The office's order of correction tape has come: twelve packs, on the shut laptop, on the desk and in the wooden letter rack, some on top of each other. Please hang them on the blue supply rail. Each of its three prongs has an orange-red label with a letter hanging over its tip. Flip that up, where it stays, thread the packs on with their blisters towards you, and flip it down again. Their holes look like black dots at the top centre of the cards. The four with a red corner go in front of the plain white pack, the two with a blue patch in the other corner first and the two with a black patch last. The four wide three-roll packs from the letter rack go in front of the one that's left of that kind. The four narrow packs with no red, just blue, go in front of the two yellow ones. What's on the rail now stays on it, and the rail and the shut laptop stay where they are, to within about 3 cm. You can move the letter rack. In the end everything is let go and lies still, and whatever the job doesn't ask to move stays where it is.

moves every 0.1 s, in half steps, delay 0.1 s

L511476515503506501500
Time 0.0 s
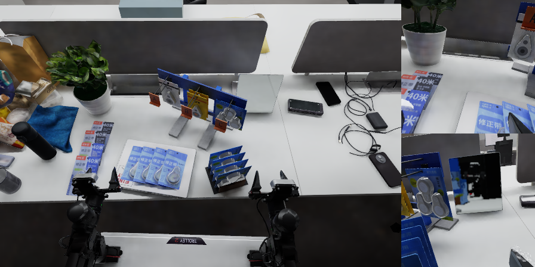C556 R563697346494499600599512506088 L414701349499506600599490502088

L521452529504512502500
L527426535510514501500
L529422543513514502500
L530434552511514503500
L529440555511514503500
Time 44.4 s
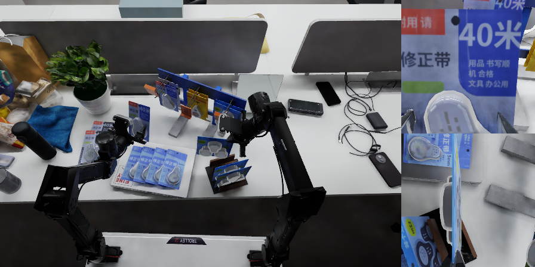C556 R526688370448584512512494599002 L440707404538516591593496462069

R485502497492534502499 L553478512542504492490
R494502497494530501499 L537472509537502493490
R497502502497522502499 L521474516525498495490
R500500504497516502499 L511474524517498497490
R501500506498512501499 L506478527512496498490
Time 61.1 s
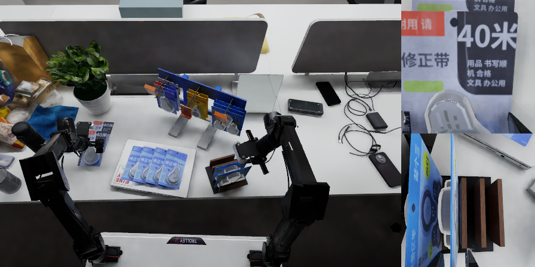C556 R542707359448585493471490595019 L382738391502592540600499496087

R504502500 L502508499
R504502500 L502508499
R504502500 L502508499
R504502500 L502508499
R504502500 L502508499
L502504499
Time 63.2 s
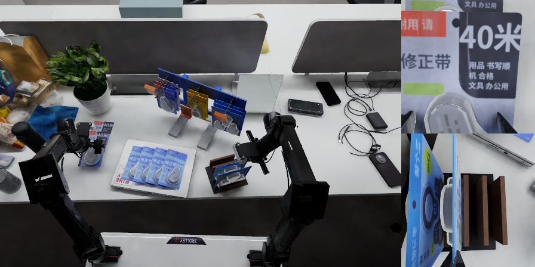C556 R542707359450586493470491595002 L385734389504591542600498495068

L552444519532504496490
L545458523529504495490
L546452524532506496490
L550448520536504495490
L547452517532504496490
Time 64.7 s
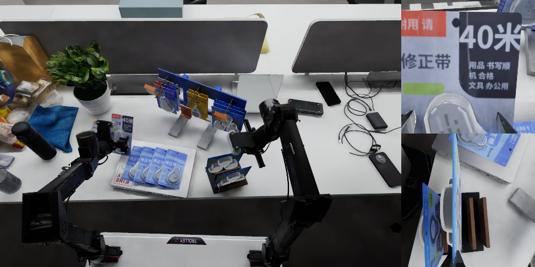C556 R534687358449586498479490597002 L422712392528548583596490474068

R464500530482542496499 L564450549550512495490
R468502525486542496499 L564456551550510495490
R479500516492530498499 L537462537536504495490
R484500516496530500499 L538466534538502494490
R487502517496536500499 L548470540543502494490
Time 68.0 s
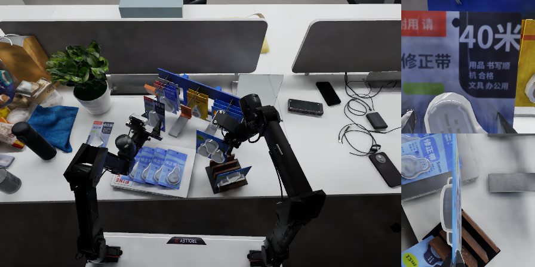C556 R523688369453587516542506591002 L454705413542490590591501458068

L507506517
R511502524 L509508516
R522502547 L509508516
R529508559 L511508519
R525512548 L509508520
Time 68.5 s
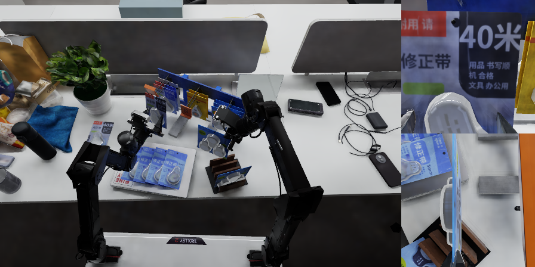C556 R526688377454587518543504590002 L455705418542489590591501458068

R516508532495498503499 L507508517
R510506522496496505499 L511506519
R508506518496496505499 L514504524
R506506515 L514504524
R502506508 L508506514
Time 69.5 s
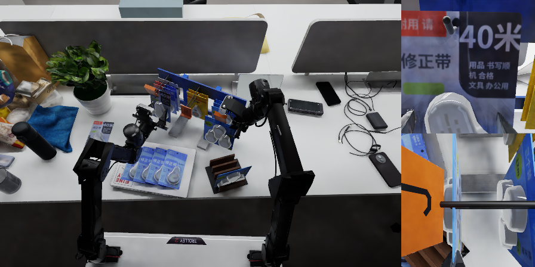C556 R531689386453587517542505590002 L458706425542490590591501458068

R501508506 L507504512
R498506501 L506504506
R497504499 L503506501
R496504498 L500504500
R496504498 L500504500
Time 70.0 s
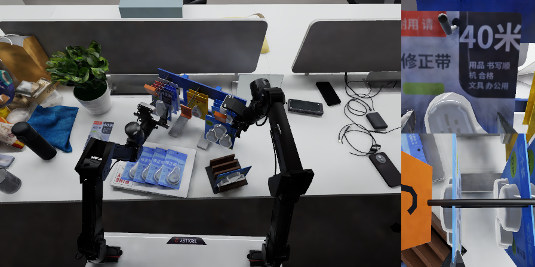C556 R531690387453587517542505590002 L459706427542490590591500458068

R496504498
R496502498
hold
hold
hold
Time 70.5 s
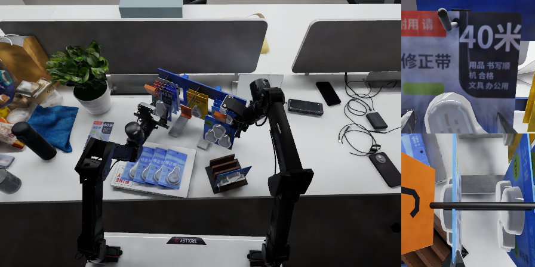C556 R531690387452586516542507591002 L459706427542491590591500458068

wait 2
R506502515
R510506526
R511506524
R510502517
R508498514
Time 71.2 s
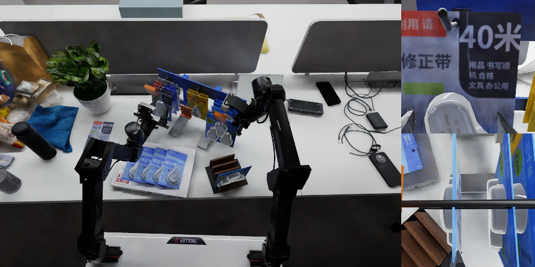C556 R533691391452586516542507590002 L459706427542491590591500458068

R506500515
R505502513
R507500512
R507500512
R506500510
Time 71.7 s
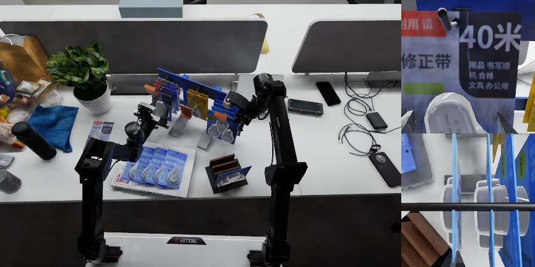C556 R534691394452586516542507591002 L459706427542491590591500458068

R502500503
hold
hold
hold
hold
R499498498500500500514 L500500500500500500521
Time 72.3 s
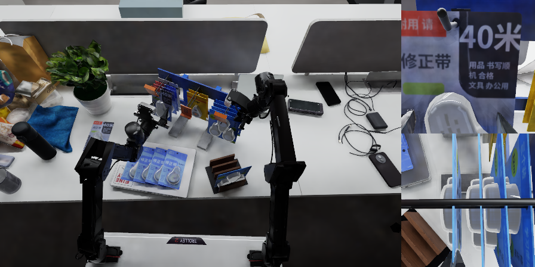C556 R535691396452586516542507590002 L459706427542491590591500458068

R500498500500500500509 L500500500500500500521
R500498500502500499506 L500500500500500500518
hold
hold
hold
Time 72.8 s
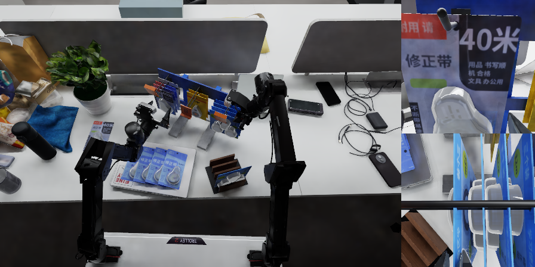C556 R535691395451586515542508591011 L459706427542491590591500458087

hold
L482502476495498503500
L464506454489496504500
L461500451491496505500
L451504475482494508500
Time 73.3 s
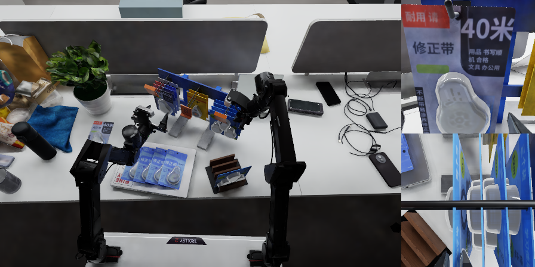C556 R535691396452586516542507591011 L456707421541496591591500458087

L447516491469492511500
L439524491460490514500
L440532483457490513500
R527498487 L448534474460492511500
R553494472 L454530471464494509500
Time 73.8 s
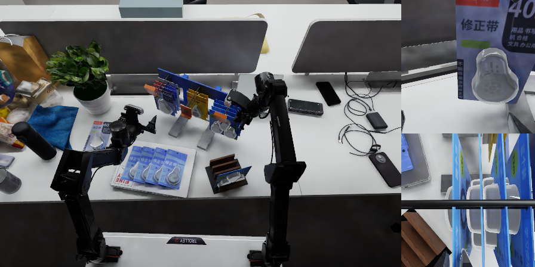C556 R535691395452586516542507591011 L443710418534521592594498465087

R566490470 L461526472468494509500
R549482461510484501500 L452524465465494508500
R529478446517470502500 L446524457461492508500
R514474435521462504500 L437522453459490509500
R513476433523464503500 L437524453458490510500
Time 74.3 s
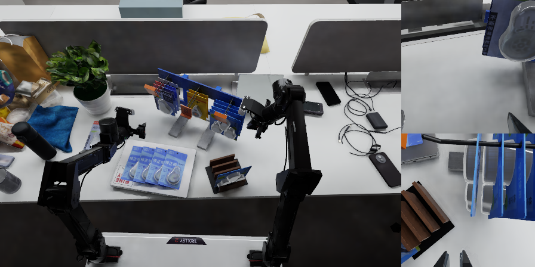C556 R547688385452586516533501594011 L432715410527547584596495472087

R511484434524464502500 L433526455456490511500
R510490432524464502500 L430524457456490511500
R505494433524464502500 L426520464456490511500
R504500431524466502500 L423518470456488511500
R500500459517476502500 L450516480470492508500
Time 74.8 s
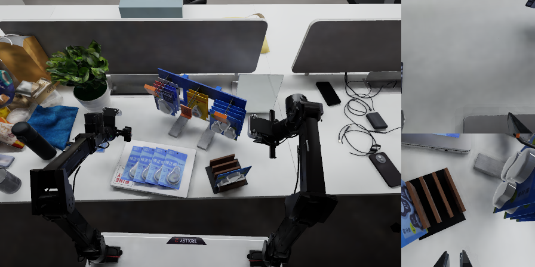C556 R551685368448583518508484598011 L416718402516573567598495481087

R497502463515478503500 L449524483470494508500
R497510454516478505500 L438522492468496509500
R497508454515480503500 L435516495473494509500
R497506458517480502500 L433520492473494509500
R496512456515478503500 L434522494470496508500
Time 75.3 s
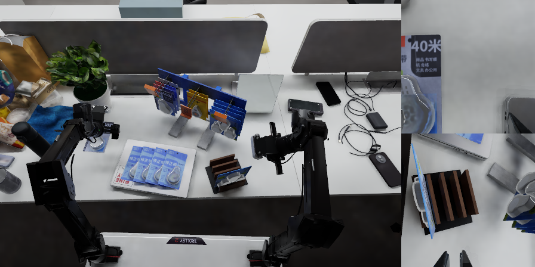C556 R551686356445581520491471595011 L402720402508586551599498488087

R496512456515480503500 L431524496470496508500
R494508473511486503500 L453520490477498504500
R493508479509488504500 L466516485480498502500
R493510479507488505500 L469512486482498501500
R494508478506490503500 L465512488483498503500
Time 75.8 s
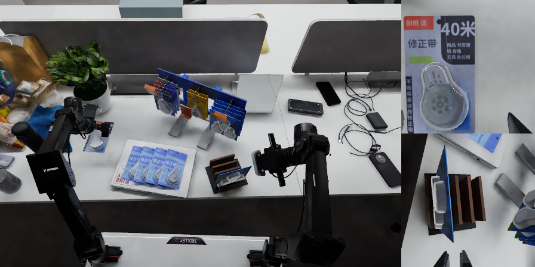C556 R551689347443579521479461590011 L389724402503593536600500491087

R495506482506492503500 L469514486485498502500
R495506487505494504500 L477512488487500501500
R496504489503494505500 L482508489489500501500
R495504491502494503500 L482508489489500501500
R495504491502494503500 L483508491489498501500
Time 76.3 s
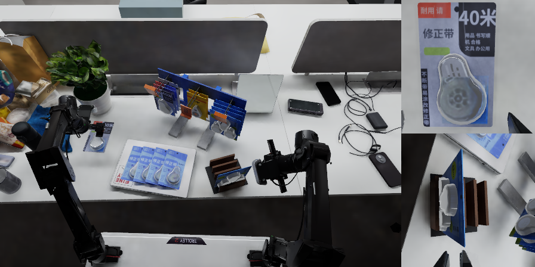C556 R551690344442578522475457587011 L384725401502595530600500491087

R494504490502496503500 L482508489489498501500
R495504491 L484508488491498500500
R495502496 L490506490493500499500
L496504493
L501504493
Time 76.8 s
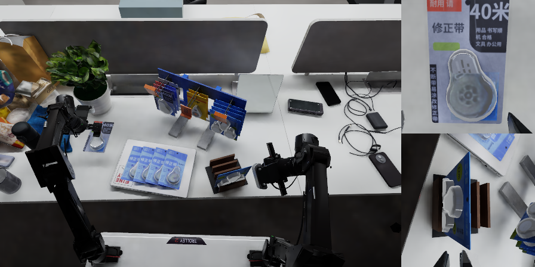C556 R551691342442578523473455585011 L381726400501597526600501492087

L501504493
L499504494
L499504494
L500504496
hold
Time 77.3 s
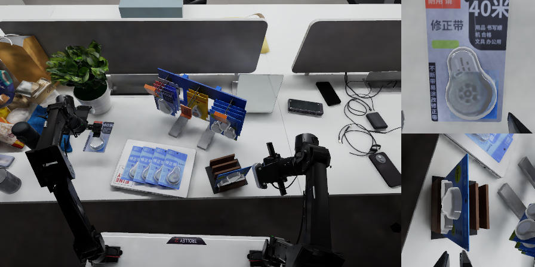C556 R550691343441577523473455585011 L381726400502597525600500492087

hold
hold
R490516515488498495509 L507520521
R480532530477498492509 L514540540502498499500
R484534532476502491506 L517542541
R490534531477504488500 L512536530
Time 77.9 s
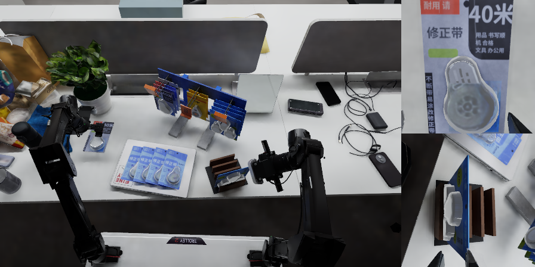C556 R547695345441580514471464589019 L382732403502597523600500492087

R491532528477504488500 L506528522
R492534526480502489500 L501526518503498498500
R496524518485502490500 L502522512
R500520512489502493500 L505520509
R504520507491502492500 L504516507
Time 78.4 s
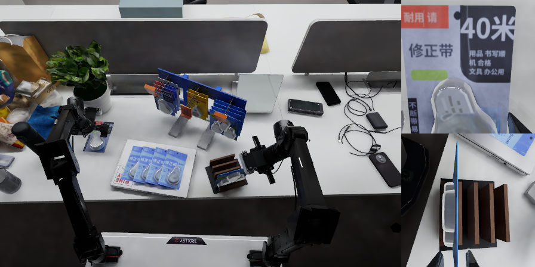C556 R544701351445584501471480593020 L383738407502597524600500492087

R505520504492500493500 L504514507
R505518504492500493500 L503514505
R502516503493500492500 L503514505
R502516503493500492500 L504514502
R504514502494500494500 L504514502
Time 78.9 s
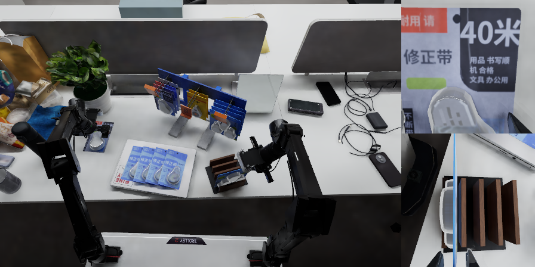C556 R544706352448585495470487595020 L383741408502597524600500492087

R504510502495502496500 L504510502
R504504502 L504506502
R504500502 L504504502
R505500502 L504504502
R504500500 L504504502
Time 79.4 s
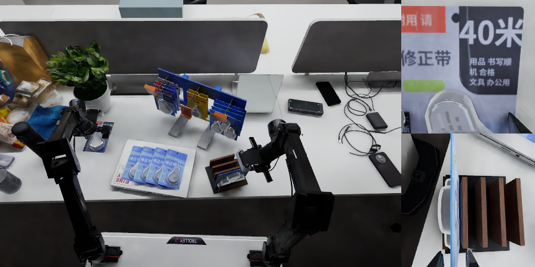C556 R544707352448585493471490595020 L383742408502597525600500492087

L504504502
L503504501
hold
hold
hold
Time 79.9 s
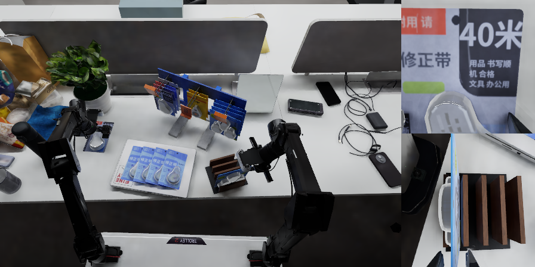C556 R545707352449586493471491595020 L384742408502597525600500492087

hold
R500500500500500500480 L502502499500500500460
R500500500500500500480 L502502499500500500460
R500500500502500499492 L500502496497500499460
L502502495497500499460
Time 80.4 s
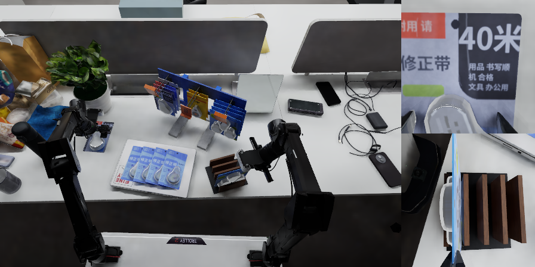C556 R545707352450586493471491595002 L384742409502596526600500492068

L502502495497500499460
L502502495497500499460
L502502495
L502502495
L505472493503500498490
L511442491508500498490
L515420494512500498490
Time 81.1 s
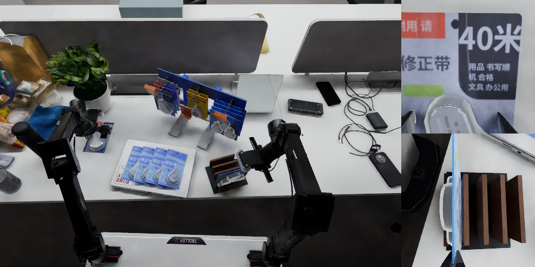C556 R545707352450586493470490595002 L385741406504597524600498492069

L527408508532500496490
L542414509543500491490
L529440515535500494490
L530440517538500494490
L537436504544500493490
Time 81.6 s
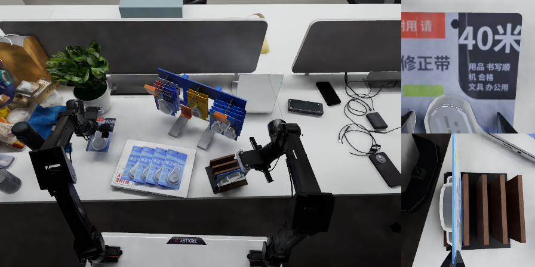C556 R545707352450586493470490595002 L392729403508592539600495492069

L532440507538502494490
L533434509543504494490
L539438496543504491490
L533444497535504494490
R491472496 L532442505540506493490
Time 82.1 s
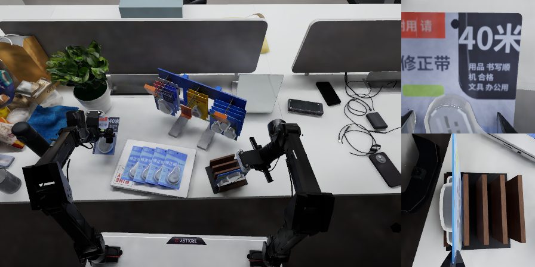C556 R545707352450586493471490595002 L401722398515581557599490489069

R482442489 L537446493542506492490
R481436488 L537448493538506494490
R483434482502500503499 L538444502541508495490
R485430478505500504499 L541448500545508495490
R485436478505500504499 L537452500541508495490
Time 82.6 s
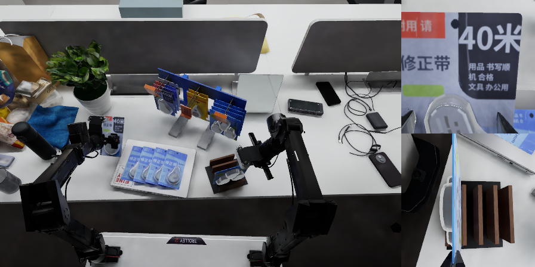C556 R542696350451587495470488595002 L410717392522566572598487482069

R474450494500514504499 L541446507545510495490
R463462512493528504499 L549444509550512495490
R454470524489538501499 L560442517555514496490
R454478528487542501499 L563436526558514497490
R460492532485542502499 L561434543558512497490
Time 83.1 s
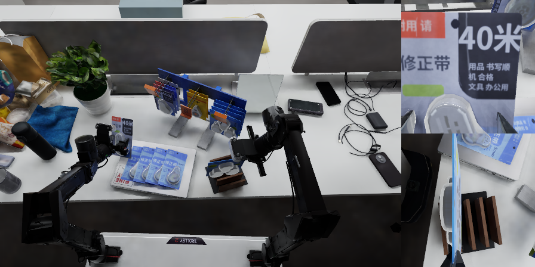C556 R535686351449586502485489598002 L422713390531544584595489471068

R469498534487540501499 L560440553554508497490
R478498526491528500499 L541448544543504499490
R482500524493526499499 L540450542542502497490
R482502529493528499499 L549454546544502496490
R482502529493526499499 L550456543541504495490
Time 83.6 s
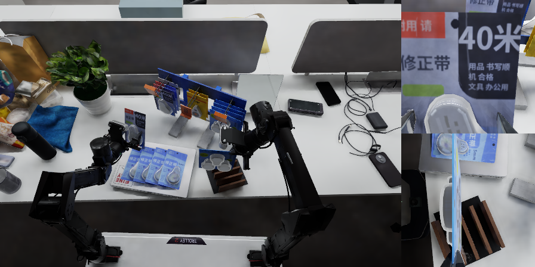C556 R528686357450586506510499599002 L435710398538521590592495462068

R485504529496528500499 L550450536543502494490
R486504528496528500499 L547452531542502492490
R486504528496526500499 L547458526538502490490
R491504521497518499499 L531456519532500491490
R494500522498514501499 L515456522525498495490
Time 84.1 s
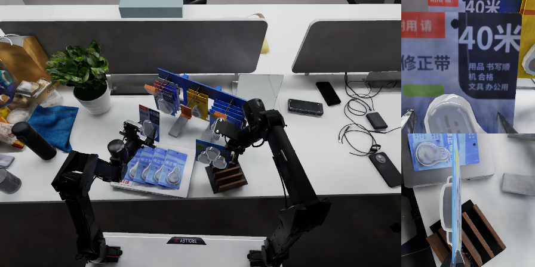C556 R524688362452587511530504595002 L450710405543501590590499457068

R498498524501512502499 L508460526519496496490
R498500524501512502499 L506466527516498496490
R498500522501510502499 L506470522514498497490
R497498520500510500499 L505468518512498498490
R499498519500508500499 L504466516512498498490
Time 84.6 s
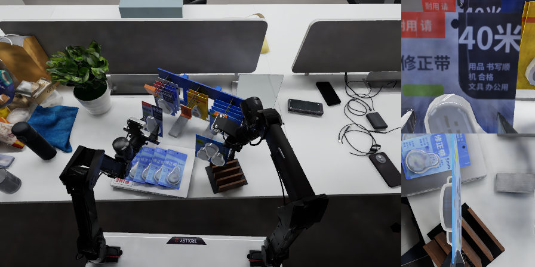C556 R523689366452587513537506593002 L451710409542498591591500458068

R498498517502508499499 L504470516512498498490
R498498517503506501499 L503474517512498498490
R497496515 L502472512512498498490
R500496512 L499470507512498498490
R499496507 L498468504511498499490
